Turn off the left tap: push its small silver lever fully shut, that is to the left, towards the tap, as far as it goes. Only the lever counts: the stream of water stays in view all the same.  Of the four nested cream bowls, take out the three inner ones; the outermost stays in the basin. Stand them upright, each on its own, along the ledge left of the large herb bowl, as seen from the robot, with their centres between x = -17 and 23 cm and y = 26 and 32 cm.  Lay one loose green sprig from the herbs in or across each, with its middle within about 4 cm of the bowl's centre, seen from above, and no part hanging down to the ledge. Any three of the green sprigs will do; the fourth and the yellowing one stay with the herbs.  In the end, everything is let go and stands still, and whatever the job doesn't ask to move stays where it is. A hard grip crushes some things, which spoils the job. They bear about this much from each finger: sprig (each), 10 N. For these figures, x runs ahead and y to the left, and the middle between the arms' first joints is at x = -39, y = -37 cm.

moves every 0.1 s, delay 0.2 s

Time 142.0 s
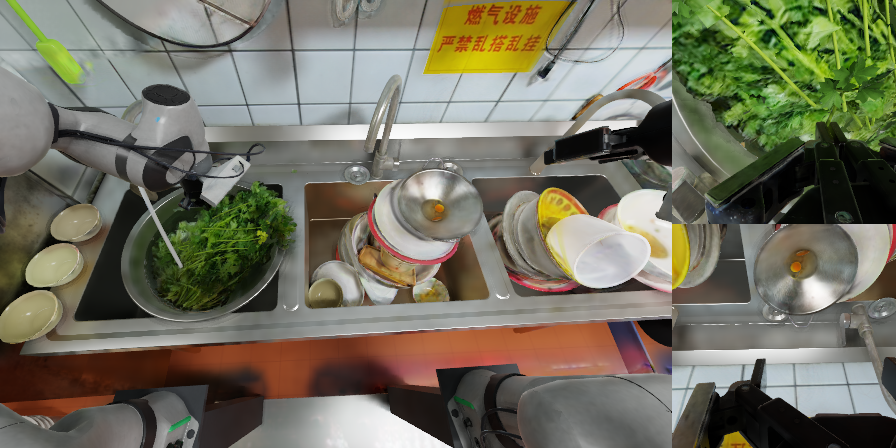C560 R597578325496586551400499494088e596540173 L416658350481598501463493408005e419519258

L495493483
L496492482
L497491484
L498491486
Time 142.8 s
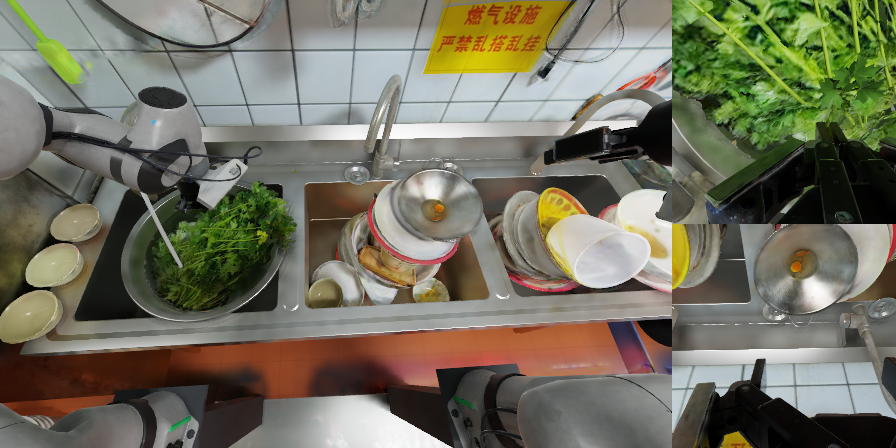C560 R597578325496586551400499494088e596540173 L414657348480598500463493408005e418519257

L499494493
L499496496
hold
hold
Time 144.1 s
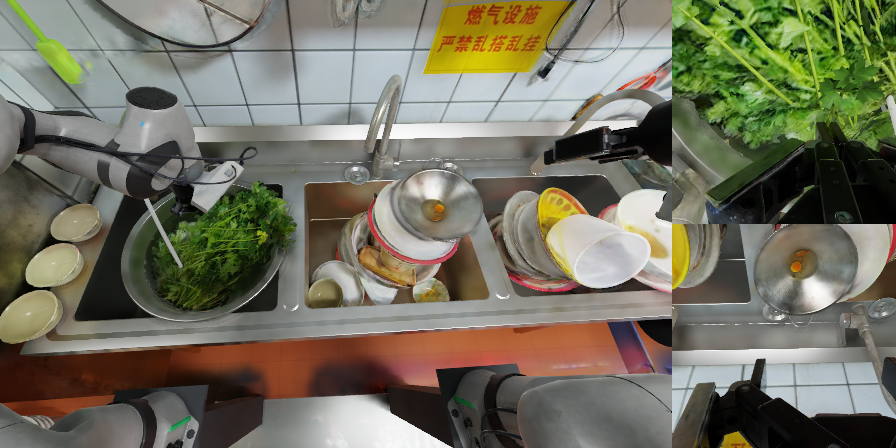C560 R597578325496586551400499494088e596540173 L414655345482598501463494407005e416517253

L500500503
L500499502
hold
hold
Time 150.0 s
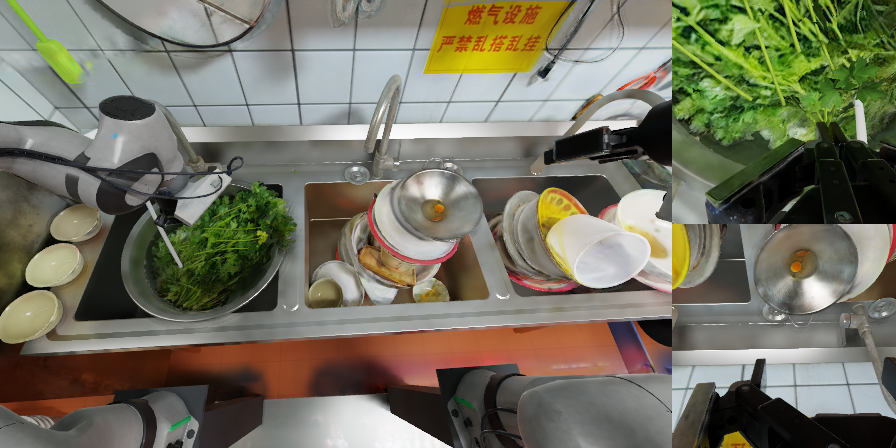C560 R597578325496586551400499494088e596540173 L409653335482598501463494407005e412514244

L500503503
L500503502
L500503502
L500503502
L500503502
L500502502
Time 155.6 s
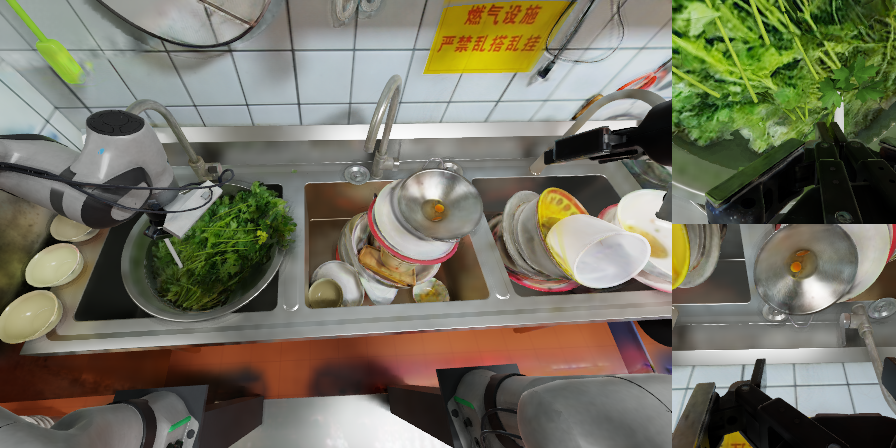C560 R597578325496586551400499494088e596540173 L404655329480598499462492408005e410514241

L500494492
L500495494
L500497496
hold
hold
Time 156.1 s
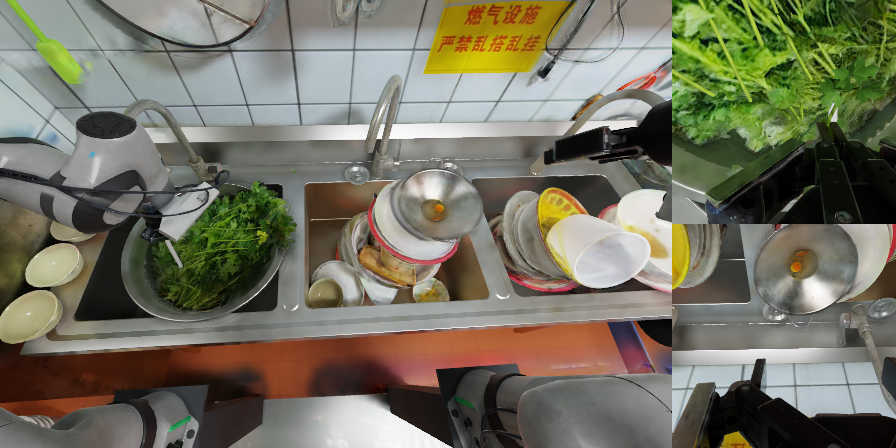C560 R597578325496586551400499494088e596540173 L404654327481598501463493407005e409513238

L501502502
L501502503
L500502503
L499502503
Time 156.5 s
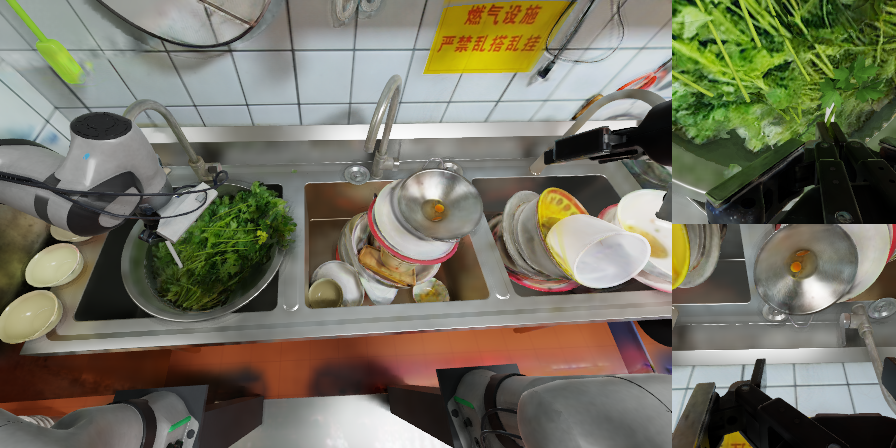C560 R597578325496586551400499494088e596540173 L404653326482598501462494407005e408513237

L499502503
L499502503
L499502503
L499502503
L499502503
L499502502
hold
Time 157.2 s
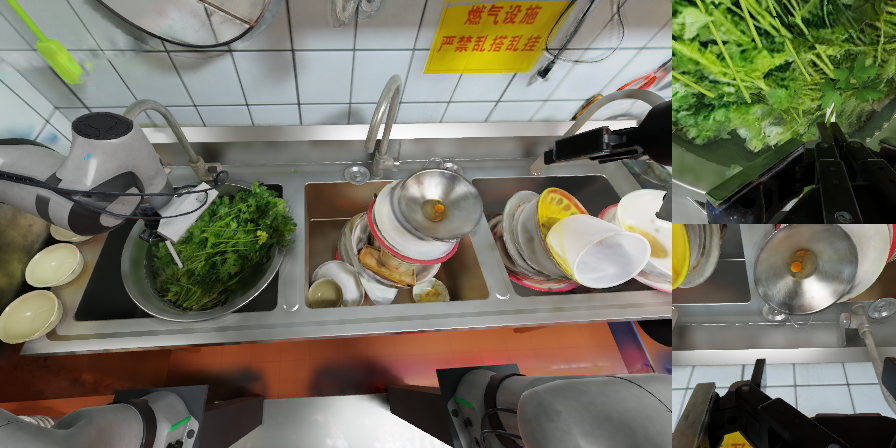C560 R597578325496586551400499494088e596540173 L404653327482598501462494407005e408513237

hold
hold
hold
hold
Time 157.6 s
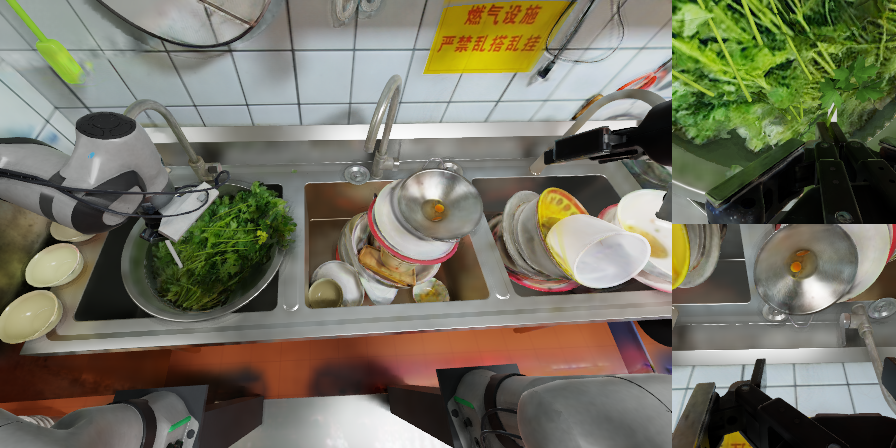C560 R597578325496586551400499494088e596540173 L404654327481598500463493408005e409513238

L498500496
L496500494
L494500492
L493501489
L492501488
L492501487
L493500488
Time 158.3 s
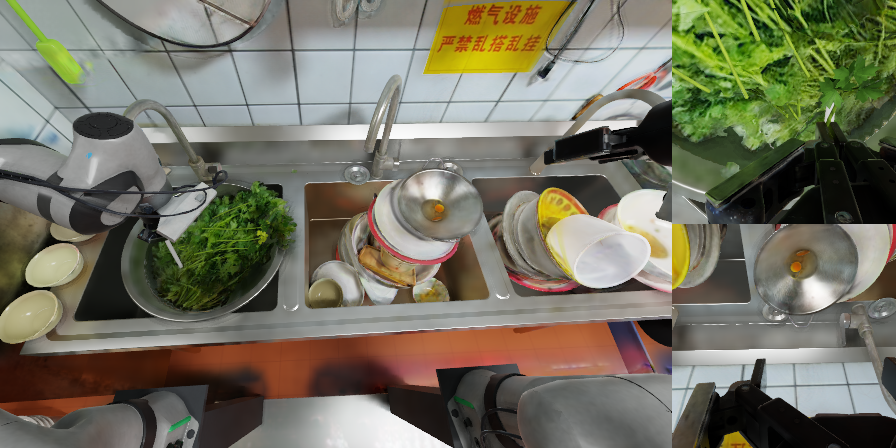C560 R597578325496586551400499494088e596540173 L402654327481598500464493407005e409513238

L496499489
L498497491
L499496492
L499496493
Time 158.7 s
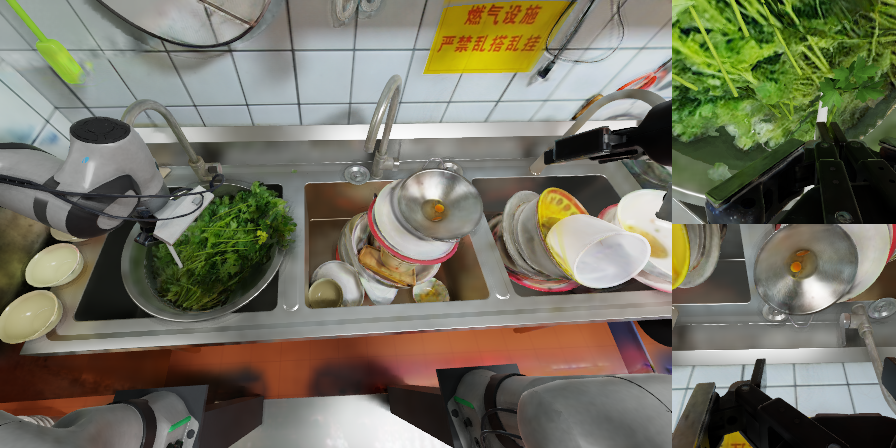C560 R597578325496586551400499494088e596540173 L400655325481598499464492407005e408513238

L499496493
L499496493
L499496494
L499496495
L500496497
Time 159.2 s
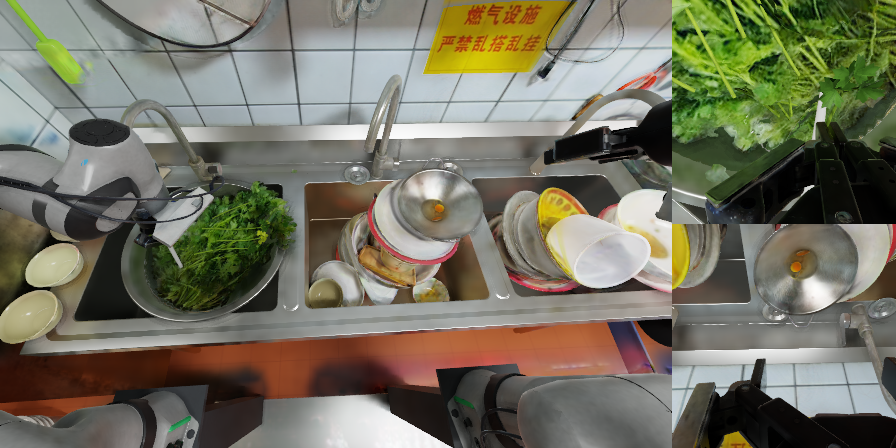C560 R597578325496586551400499494088e596540173 L400656324481598500463492407005e408513238

L500498499
hold
hold
L500502501
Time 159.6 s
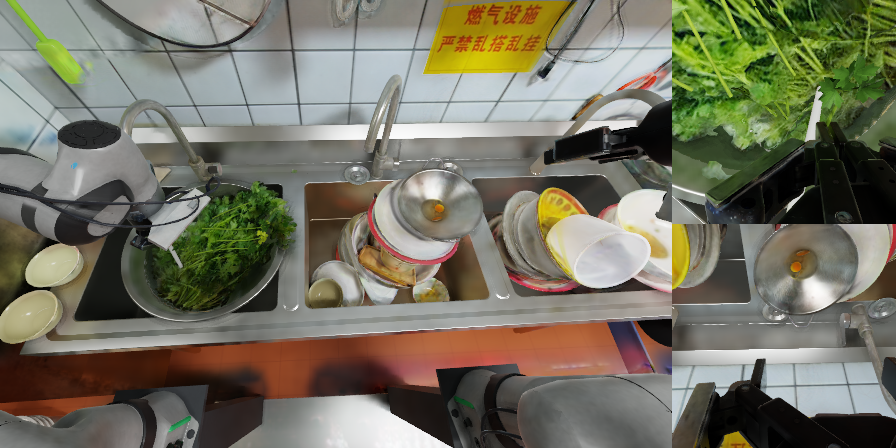C560 R597578325496586551400499494088e596540173 L400654323482598501463494407005e407513235

L500502501
L500502501
L500502501
L500502501
L500502501
L500502501
L500502501
L500502501
L500502501
L500501502
L500500502
L500500503
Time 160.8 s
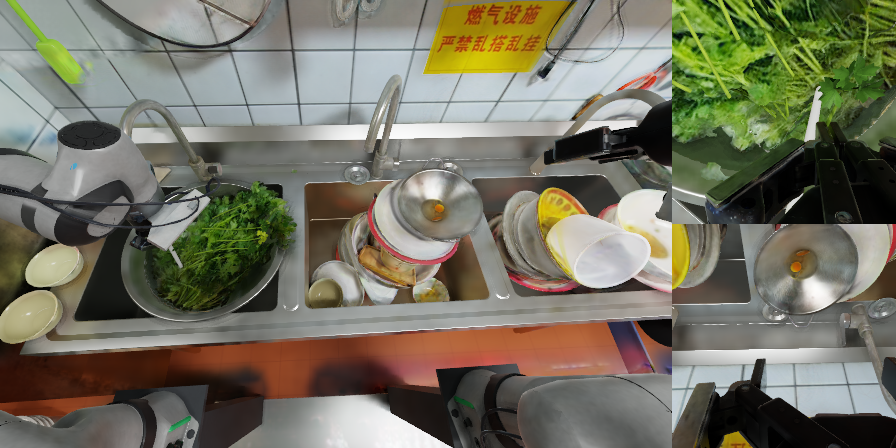C560 R597578325496586551400499494088e596540173 L400655323482598501462493408005e407513235

L500499503
L496499500
L493500498
L491500495
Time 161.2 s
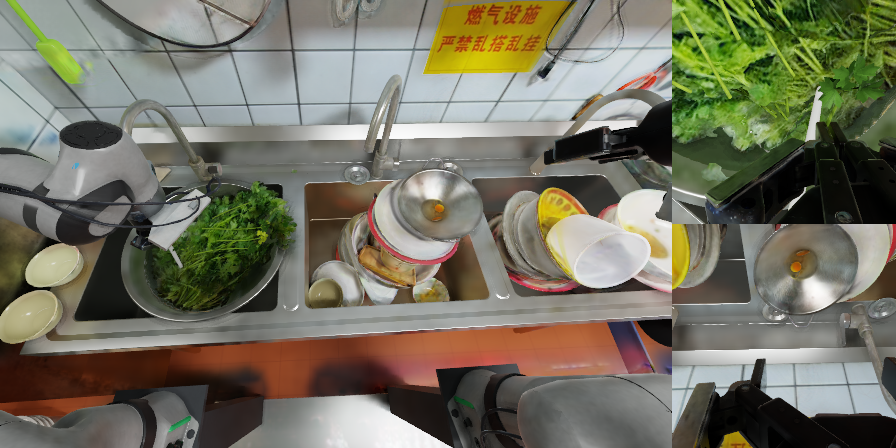C560 R597578325496586551400499494088e596540173 L400655323481598501462493408005e407513235

L490500494
L489501493
L489501492
L490501491
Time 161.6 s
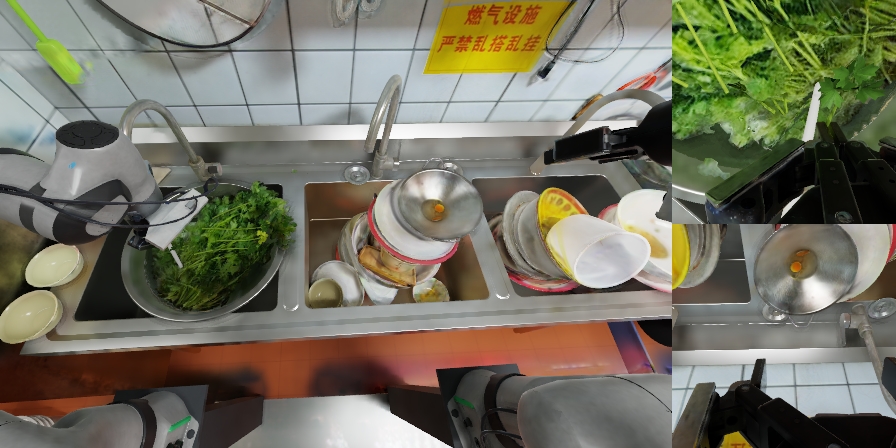C560 R597578325496586551400499494088e596540173 L398655323481598500463493407005e407513235

L493501492
L495500492
L497500494
L498500494
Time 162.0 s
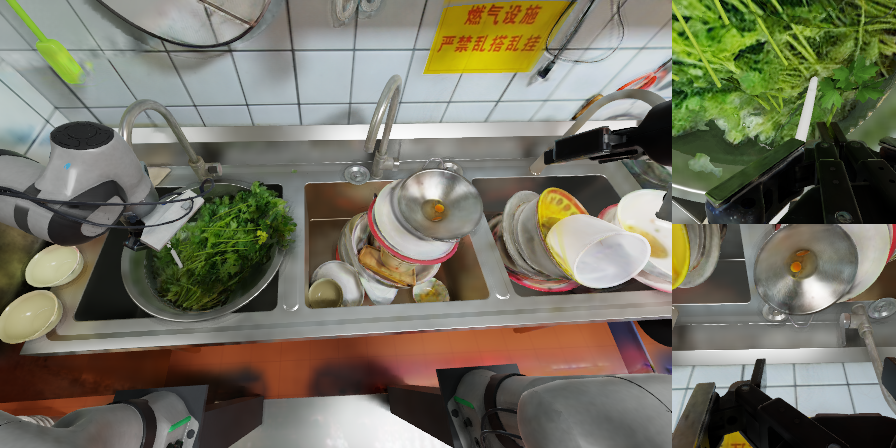C560 R597578325496586551400499494088e596540173 L396655322481598500463493407005e406513235

L498499494
L498499494
L498499494
L499498496
L501497497
L502496498
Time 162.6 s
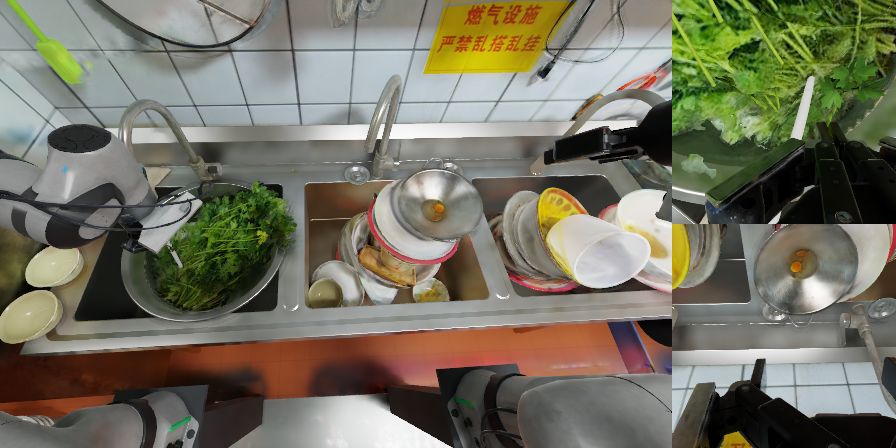C560 R597578325496586551400499494088e596540173 L395656321481598500463493407005e406513235

L503496499
L502496500
L501498499
hold
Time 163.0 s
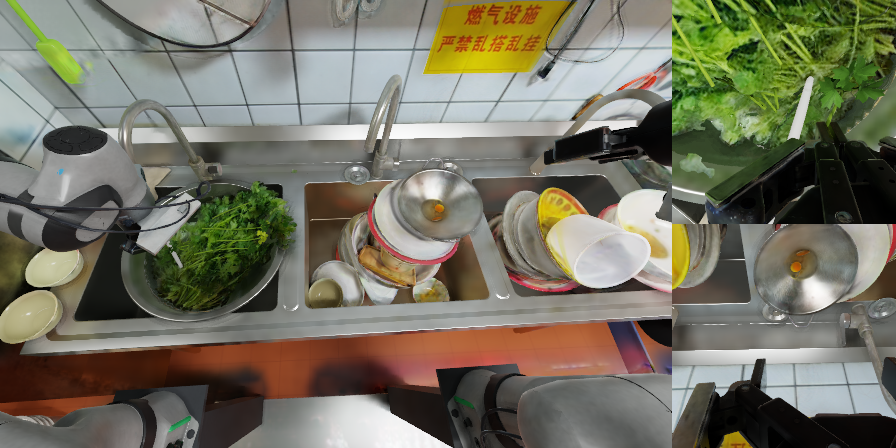C560 R597578325496586551400499494088e596540173 L395655321482598501462494408005e406512234

hold
hold
L495501499
L492501499
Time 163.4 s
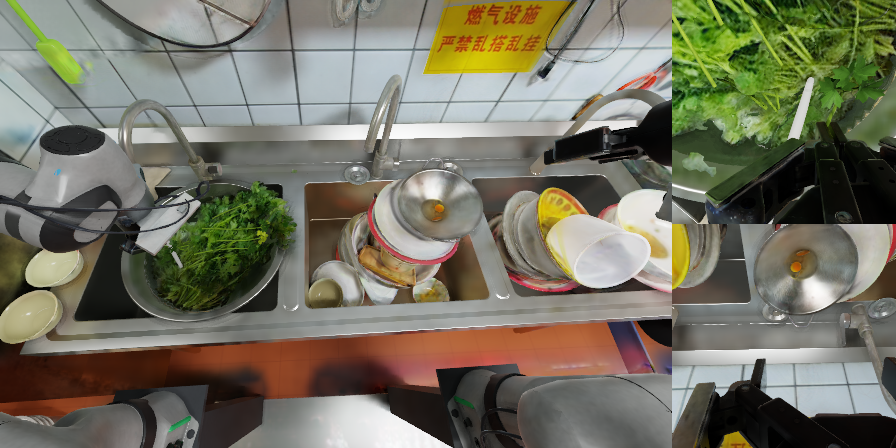C560 R597578325496586551400499494088e596540173 L395655321482598501462494408005e406512233

L489500498
L488500498
L488500498
L489500498
L490500498
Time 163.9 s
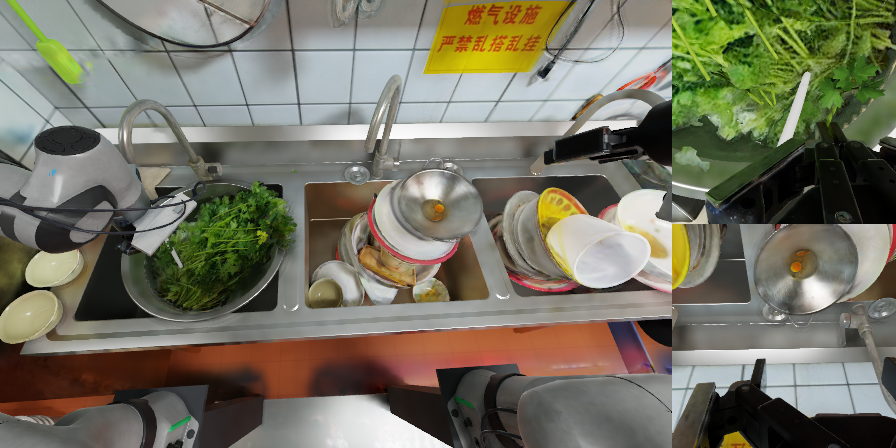C560 R597578325496586551400499494088e596540173 L393655320481598501463494407005e405512233

L493500498
L495500499
L497500499
L498500500
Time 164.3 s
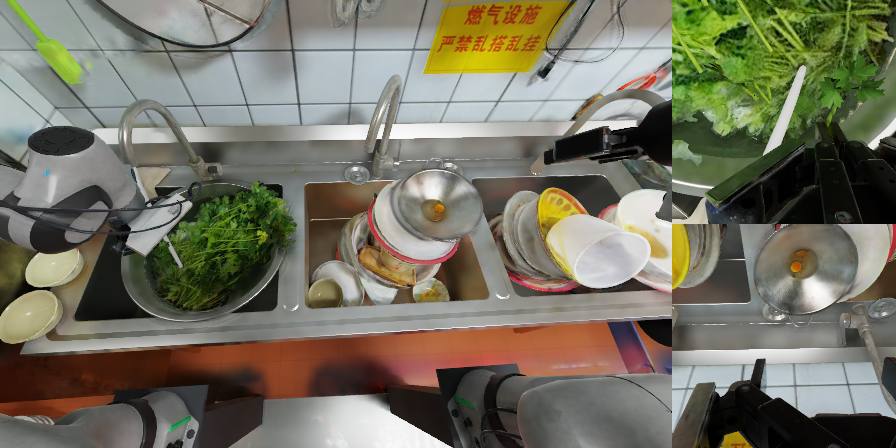C560 R597578325496586551400499494088e596540173 L391655320481598501463493407005e405512232

L498500500
L498500500
hold
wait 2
L502500501
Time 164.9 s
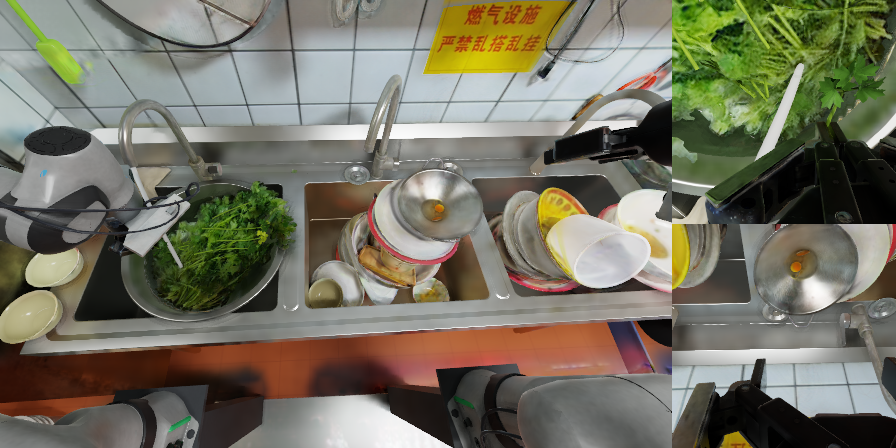C560 R597578325496586551400499494088e596540173 L390655320481598500463493407005e405512232

L503500501
L502500501
hold
hold
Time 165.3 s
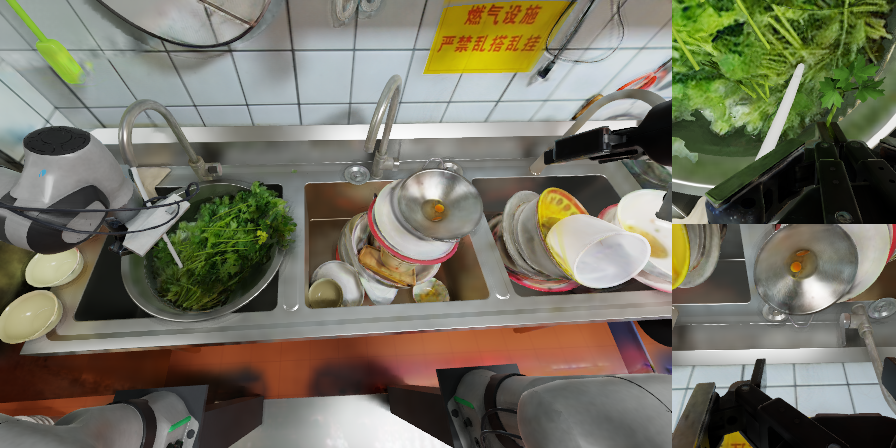C560 R597578325496586551400499494088e596540173 L390655320481598500462493408005e405512232

hold
L495500500
L492500500
L490500499
L488500500
L488499500
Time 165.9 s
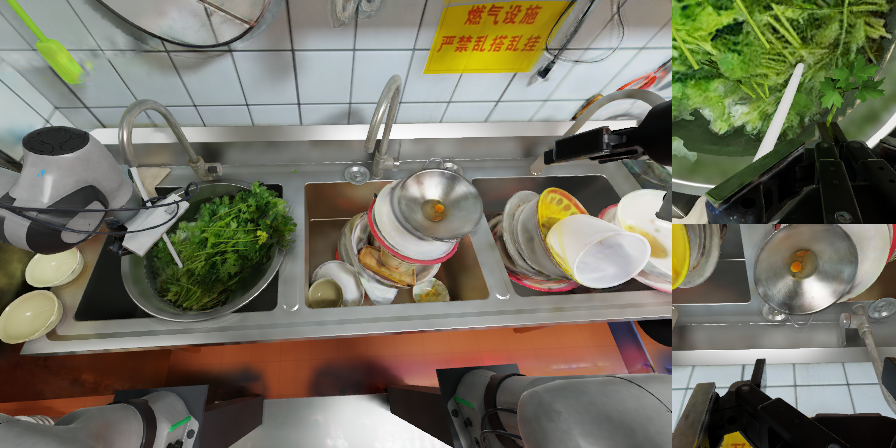C560 R597578325496586551400499494088e596540173 L389655319482598500463493407005e405512232

L487499500
L488499500
L490499501
L493499501
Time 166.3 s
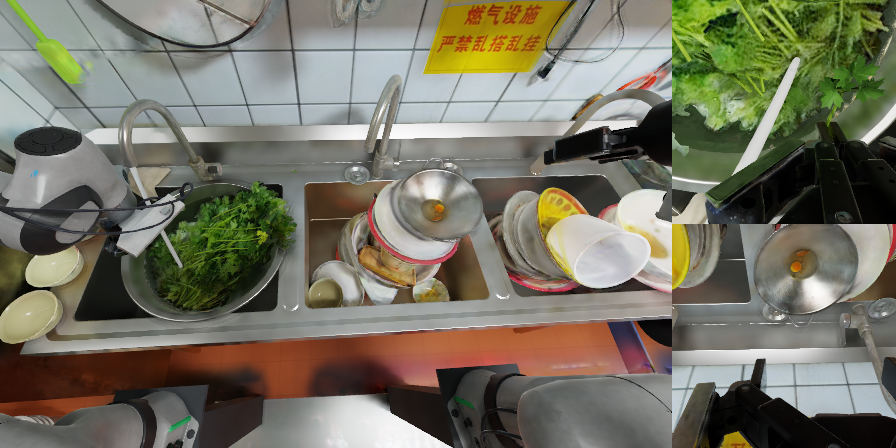C560 R597578325496586551400499494088e596540173 L387655319482598500463493407005e404512232

L494499501
L495499502
L495499501
L496499501
L497500501
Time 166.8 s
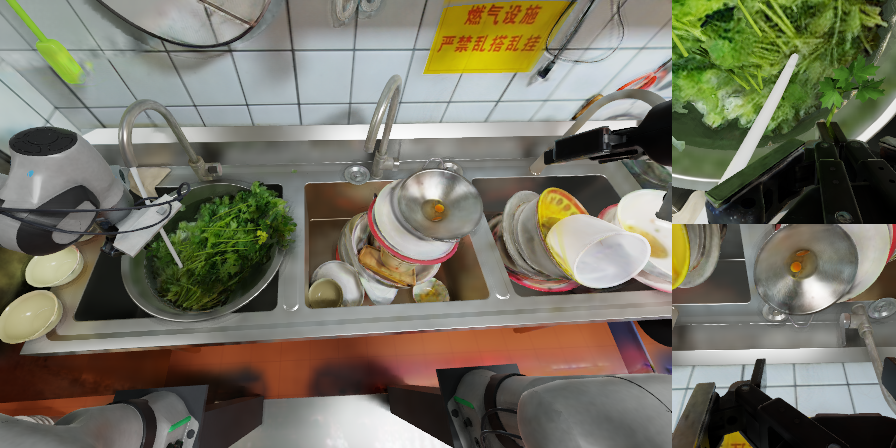C560 R597578325496586551400499494088e596540173 L386655319482598500463494407005e404512232

hold
hold
L502500501
hold
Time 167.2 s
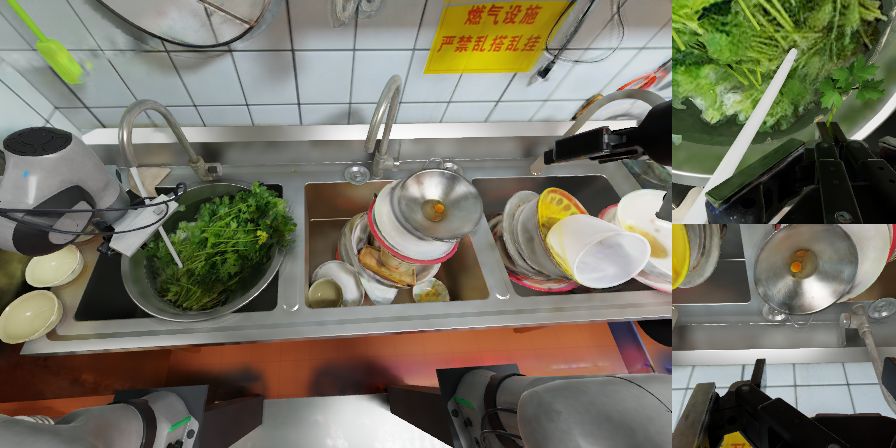C560 R597578325496586551400499494088e596540173 L384654319482598501463494407005e404512232

hold
hold
L495500500
L492500499
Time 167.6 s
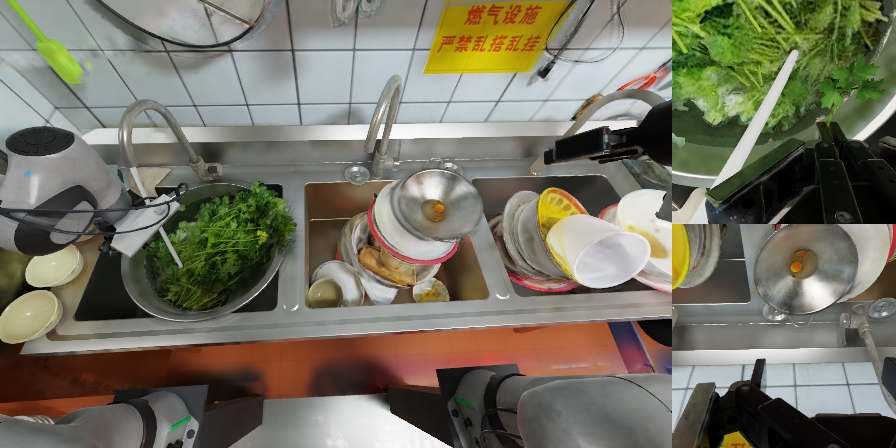C560 R597578325496586551400499494088e596540173 L385654319482598501462494408005e404512232

L489500499
L488500500
L488500500
L488500501
L489500501
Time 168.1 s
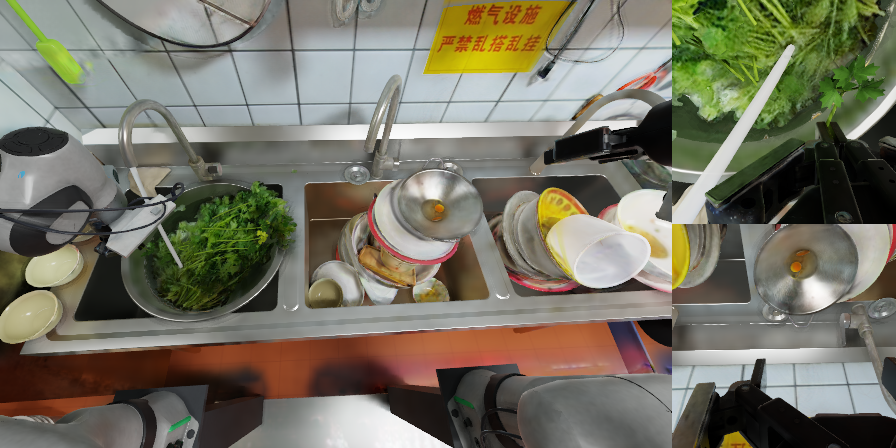C560 R597578325496586551400499494088e596540173 L383654319482598501463494407005e404512232

L491500501
L493500501
L495501502
L496501502
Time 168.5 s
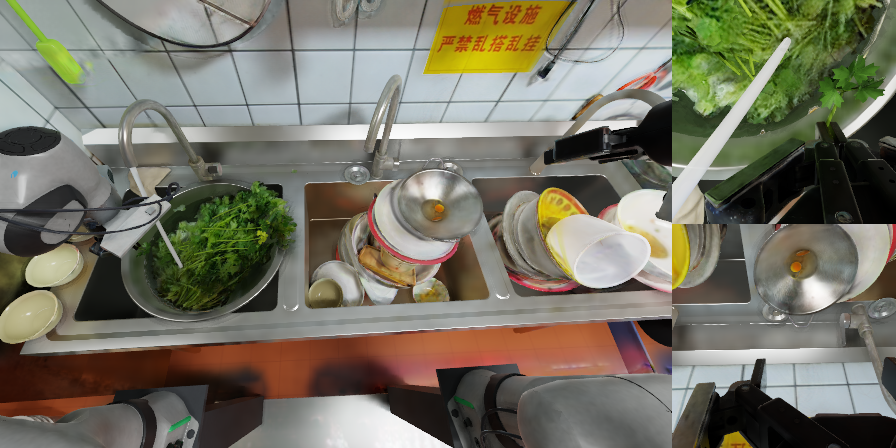C560 R597578325496586551400499494088e596540173 L381654319481598500463493407005e404512232

L496501502
L496501502
L497501501
L499501501
L501501501
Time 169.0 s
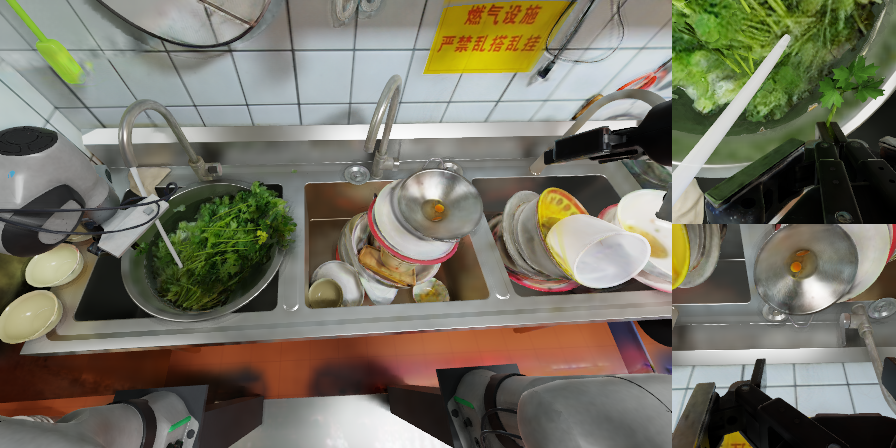C560 R597578325496586551400499494088e596540173 L380654319482598501463494407005e403512231

L502501501
L502501501
L502501501
hold
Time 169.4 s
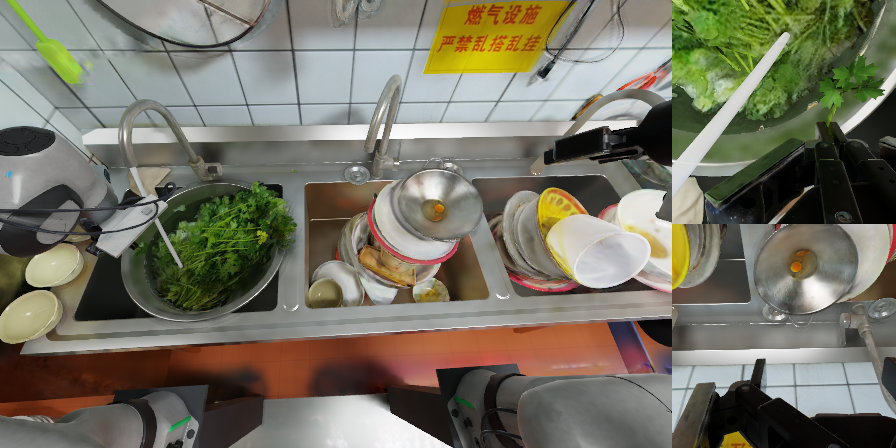C560 R597578325496586551400499494088e596540173 L379654319482598501462494408005e403512231

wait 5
L495501500
L492501499
L489500499
L488500499
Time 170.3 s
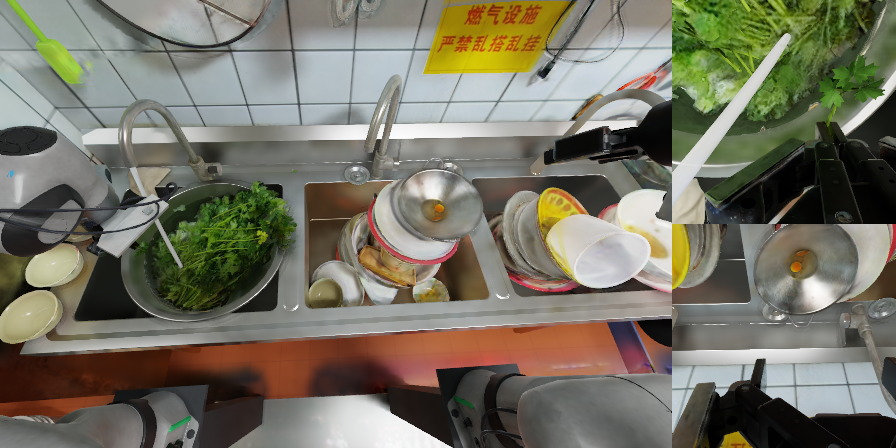C560 R597578325496586551400499494088e596540173 L379654319482598501462494408005e403512232

L488499499
L488499499
L489499499
L491500499
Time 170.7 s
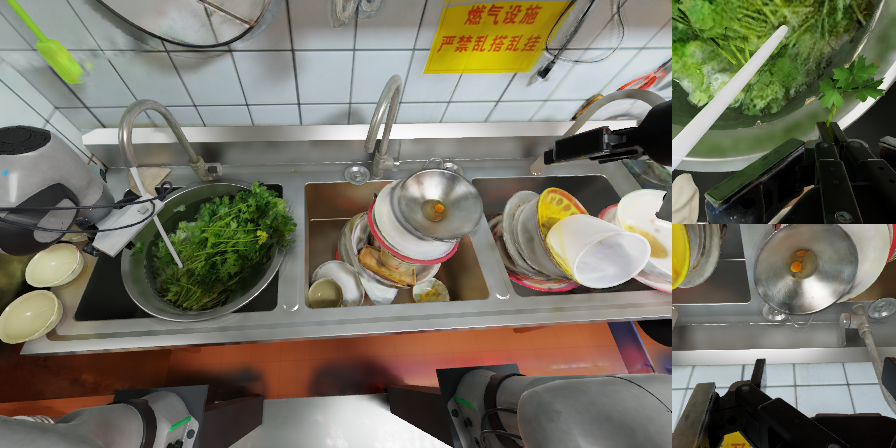C560 R597578325496586551400499494088e596540173 L377654319481598500464493407005e403513232

L493500499
L495500499
L496500499
L496500499
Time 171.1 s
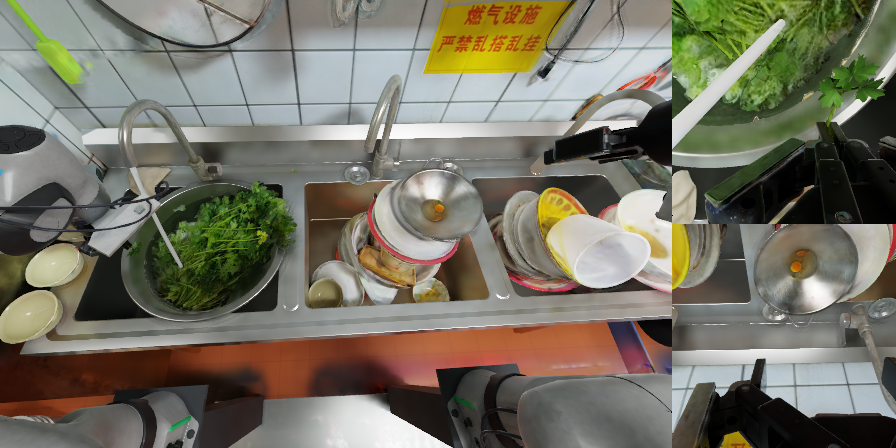C560 R597578325496586551400499494088e596540173 L375654319481598500464493407005e403513232

L497500499
hold
hold
L502500500
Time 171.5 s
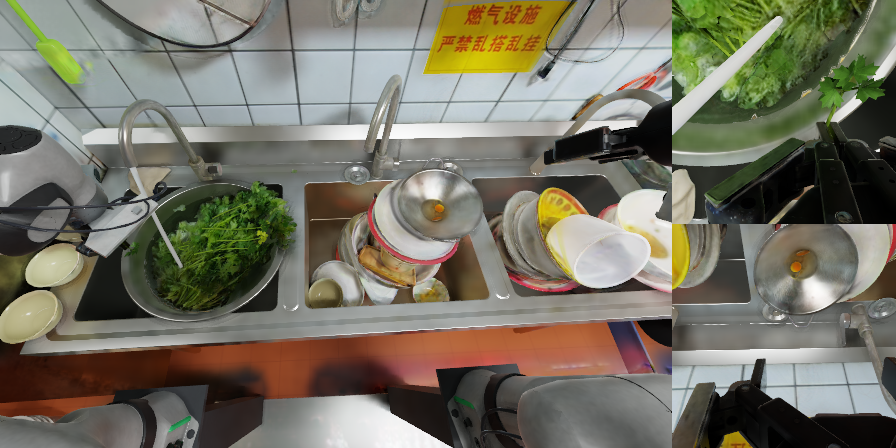C560 R597578325496586551400499494088e596540173 L374654319481598500463493407005e403513232

L503500500
L502501500
L502501499
hold
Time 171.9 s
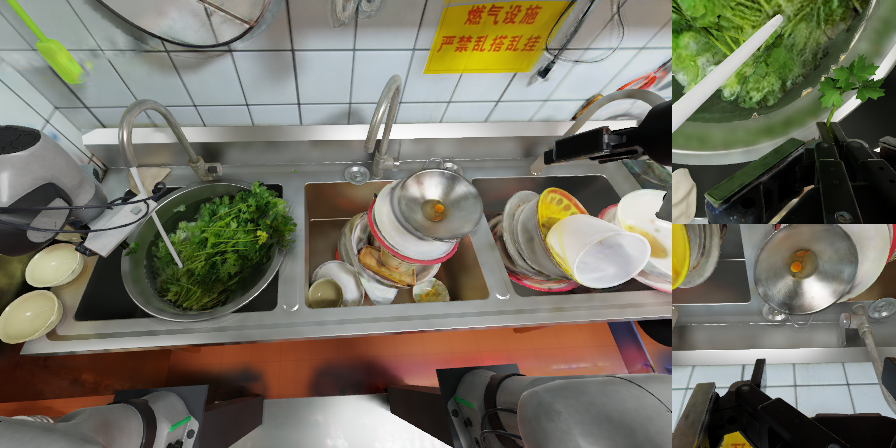C560 R597578325496586551400499494088e596540173 L374654319481598501462493408005e403513232

hold
L496500499
L493500498
L490500498
L489499498
L489499499
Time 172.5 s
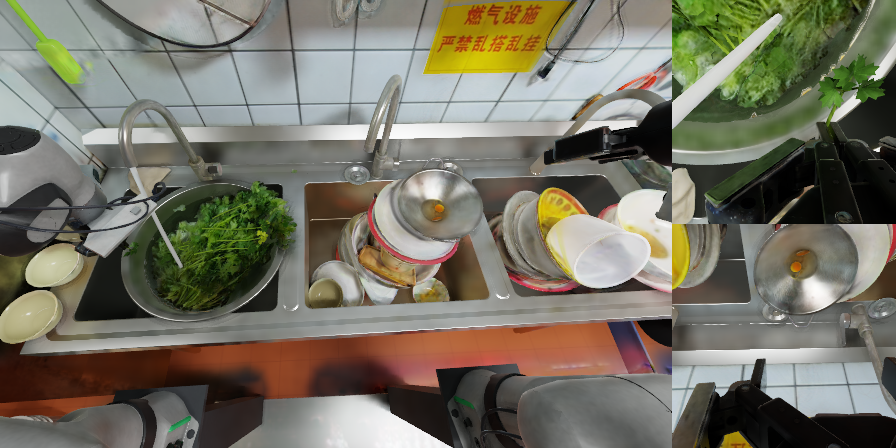C560 R597578325496586551400499494088e596540173 L373654319481598501463493407005e403513233

L489499499
L489499500
L491499501
L493499501
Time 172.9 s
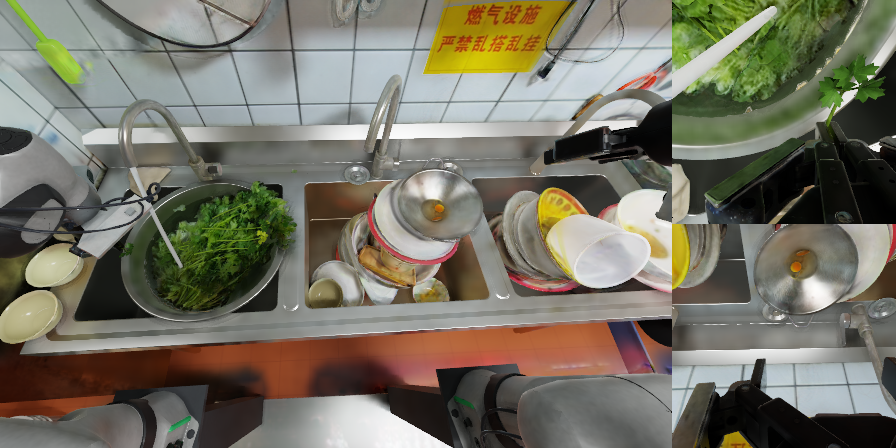C560 R597578325496586551400499494088e596540173 L371654318481598501463493407005e403513232

L495499502
L496499502
L496499502
L496499502
L497499502
L498500502
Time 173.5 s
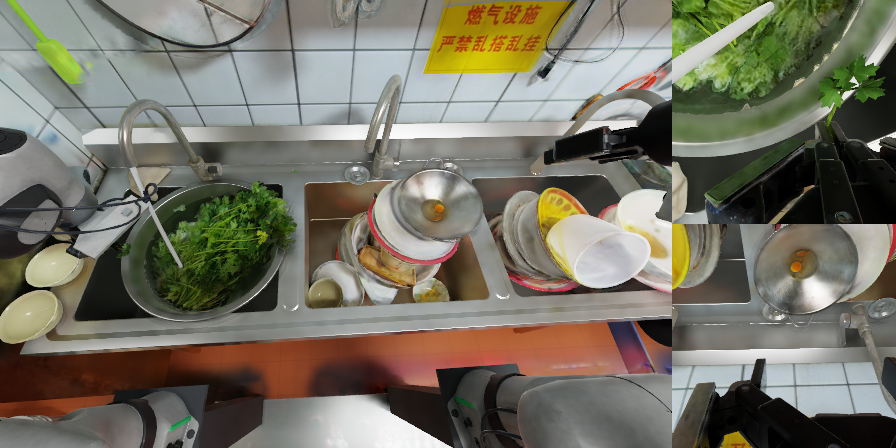C560 R597578325496586551400499494088e596540173 L370654318481598501463494407005e402513232

L501500502
L502500502
L503500501
L502500501
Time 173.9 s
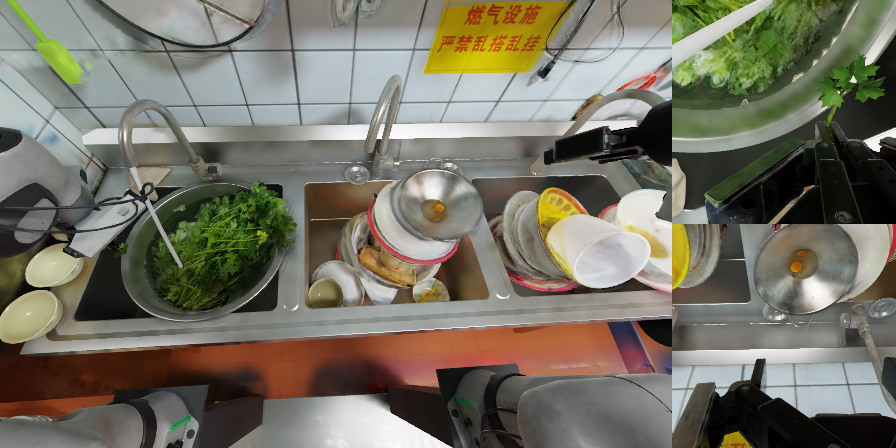C560 R597578325496586551400499494088e596540173 L368654318481598501463494407005e402513233

hold
hold
hold
L496500499
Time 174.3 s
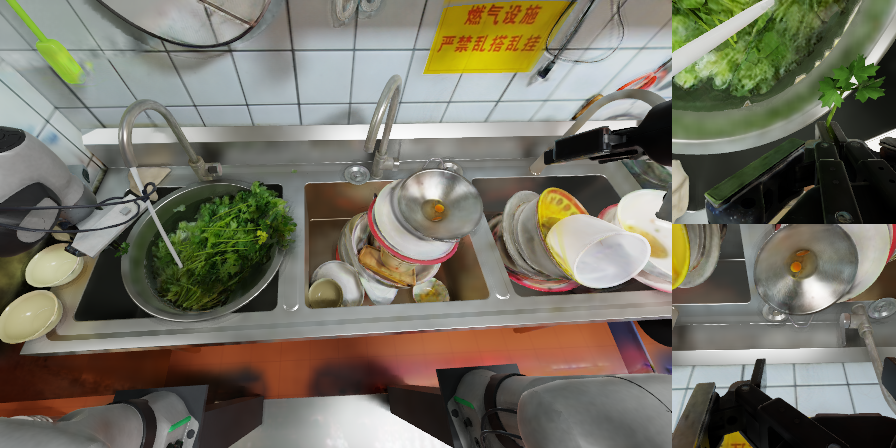C560 R597578325496586551400499494088e596540173 L369654319481598501462494408005e402513233

L493500498
L491500498
L490500498
L489499499
L489499499
L490500499
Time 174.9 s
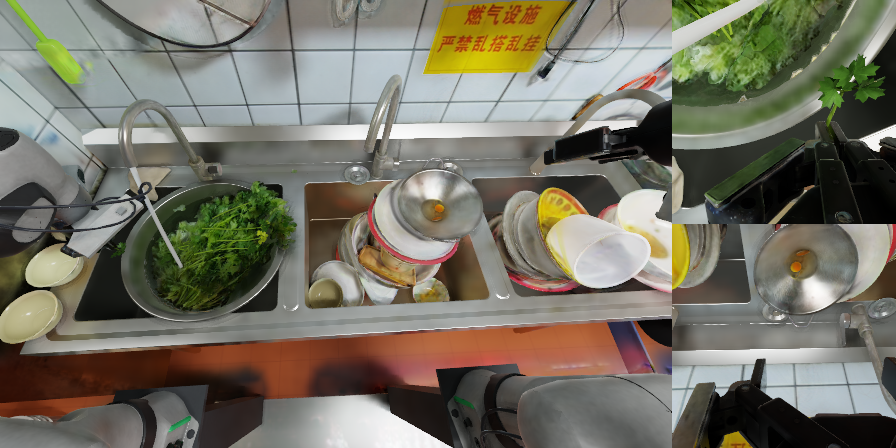C560 R597578325496586551400499494088e596540173 L366654318481598501463493407005e402513233

L492500499
L495500499
L497500499
L498500499
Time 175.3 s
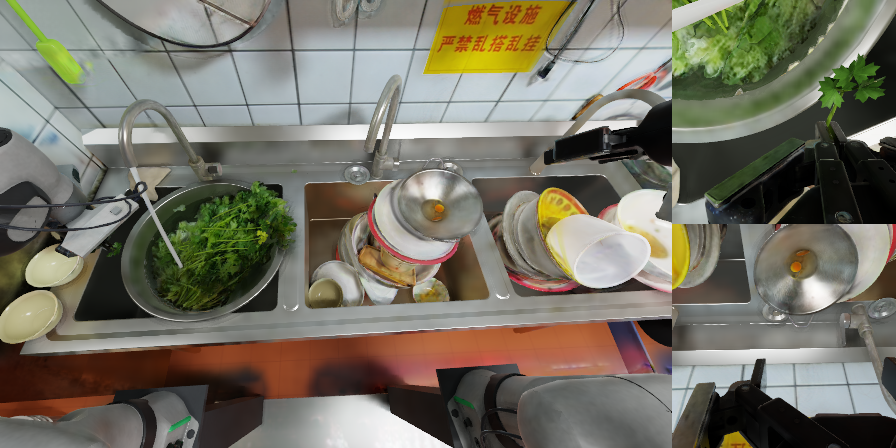C560 R597578325496586551400499494088e596540173 L364653318481598500463493407005e401513233

L498500499
L498500499
L498500499
hold
hold
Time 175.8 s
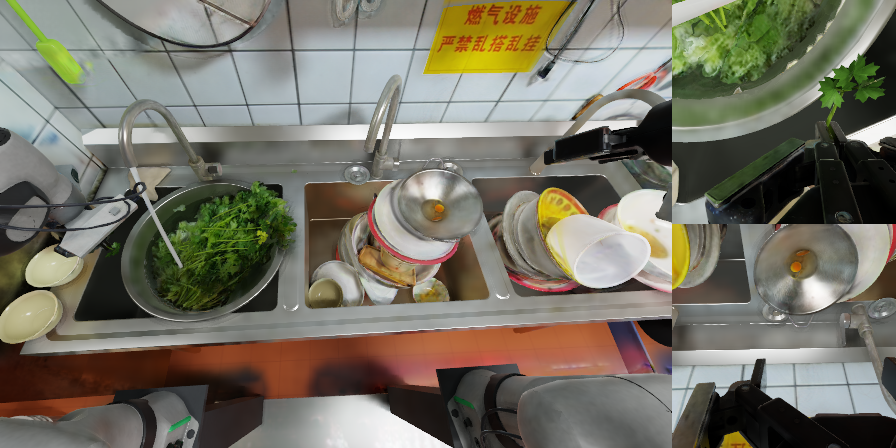C560 R597578325496586551400499494088e596540173 L364653318481598500463493408005e401513233

L502501501
L503501501
L503501501
hold
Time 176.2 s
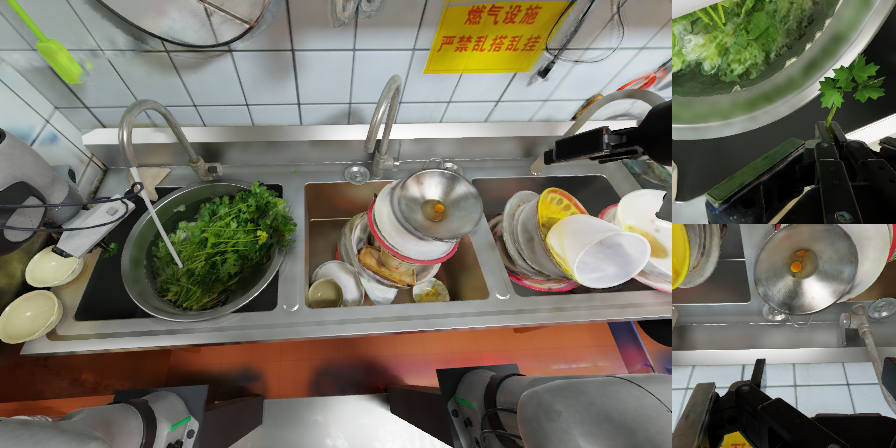C560 R597578325496586551400499494088e596540173 L363653318481598501463494407005e401513233

hold
hold
L495500499
L492499499
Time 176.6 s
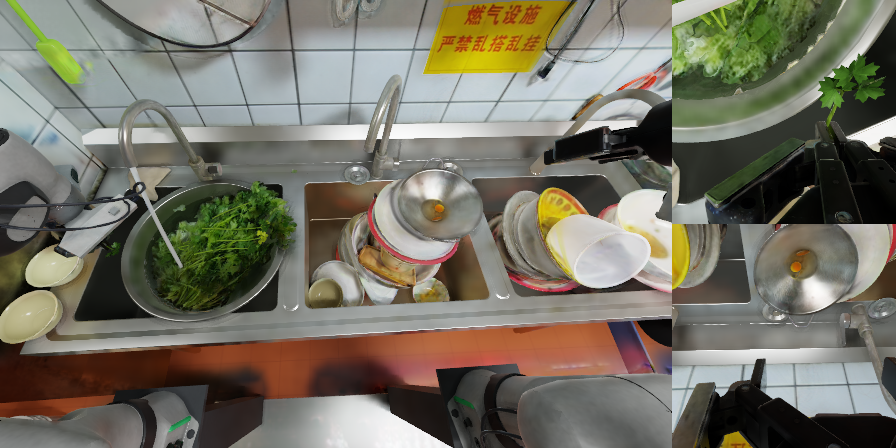C560 R597578325496586551400499494088e596540173 L364653318481598501462493408005e402513234

L489499499
L488499499
L488499500
L488499500
L489499500
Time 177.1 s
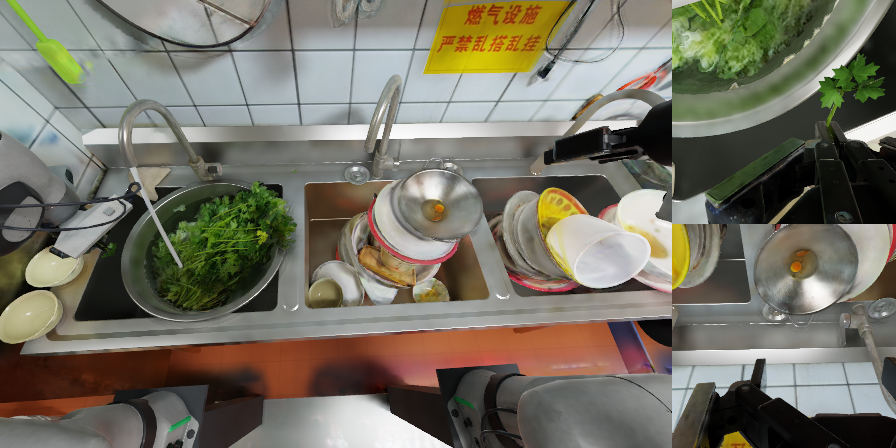C560 R597578325496586551400499494088e596540173 L362653318482598501463494407005e401513234

L491500500
L493500500
L495500500
L496500500
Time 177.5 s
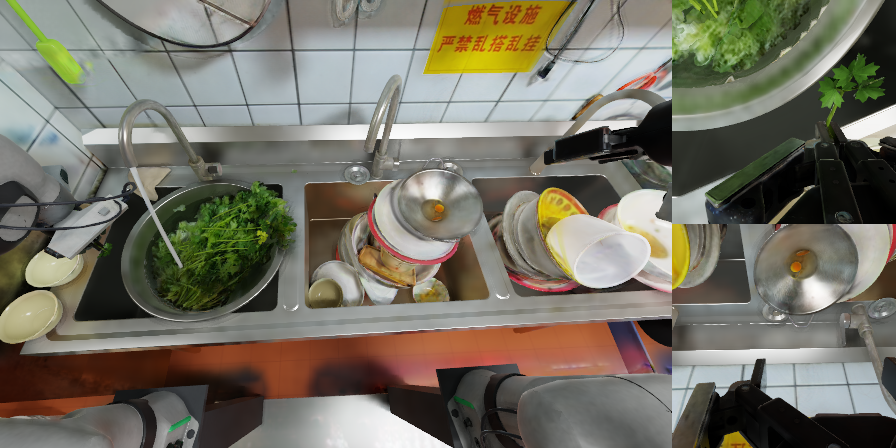C560 R597578325496586551400499494088e596540173 L359653317482598501463494407005e401513234

L497499500
L497499501
hold
hold
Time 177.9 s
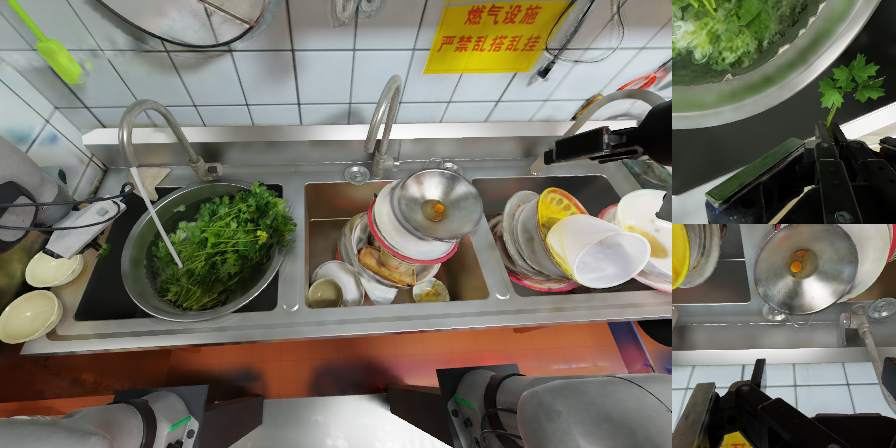C560 R597578325496586551400499494088e596540173 L358653317481598501463494407005e401513234

L502500501
L503501501
L502501500
hold
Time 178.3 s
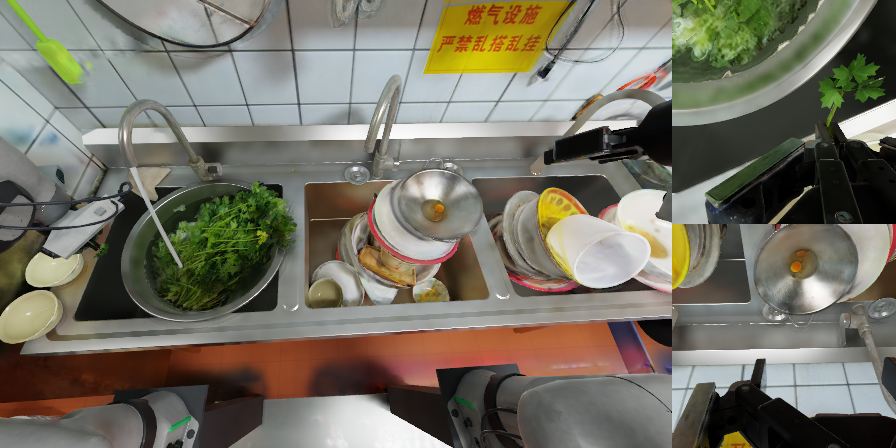C560 R597578325496586551400499494088e596540173 L358653318481598501462494408005e401513234

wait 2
L496499500
L493499499
L490499499
L489499499
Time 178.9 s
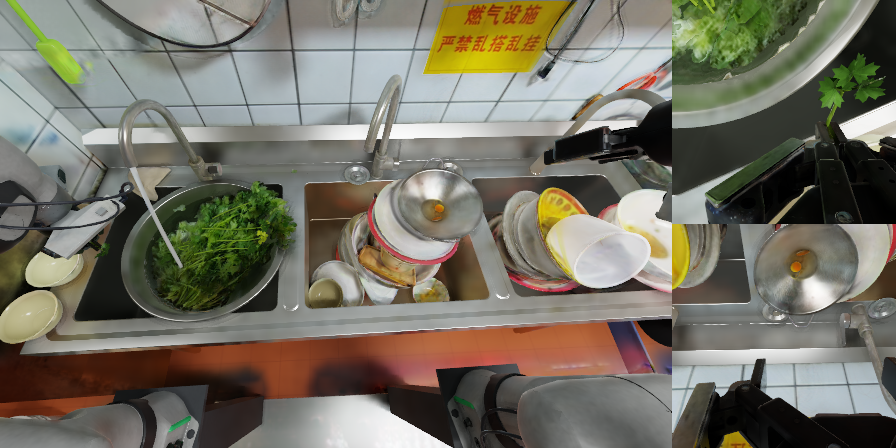C560 R597578325496586551400499494088e596540173 L358653318482598501463494408005e401513235

L488500499
L488500499
L489500499
L492500499
